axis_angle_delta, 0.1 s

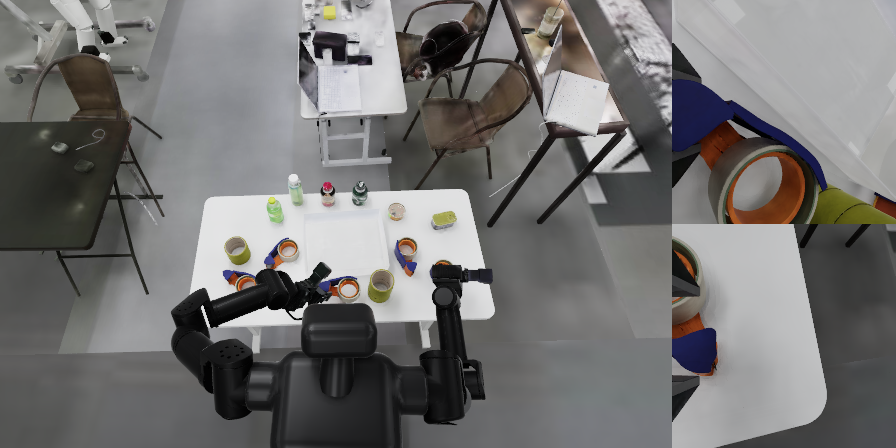R 425 -431 101, 18 -38 -91, -98 5 -21, 60. L 394 69 76, 39 -39 -83, -69 -72 1, 43. Camera -100 -17 1474, 49 3 -87, 3 -100 -2

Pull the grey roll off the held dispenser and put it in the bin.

right position: -0.5 2.8 1.0; rotation: -0.20 -0.17 0.97 9.3; gripper: 10.0
left position: 0.5 0.0 2.6; rotation: -0.76 0.43 0.49 2.0; gripper: 0.0
